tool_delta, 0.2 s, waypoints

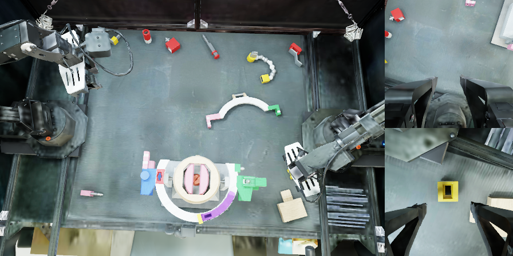R 323 934 117, 25 97 7, 30 -1 -95, 59. L -251 704 331, 32 95 7, 24 -1 -97, 32. Camera 1008, 0 96 27, 100 0 0

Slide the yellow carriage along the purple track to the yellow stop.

R501499502501501500501 L500500500500500500501
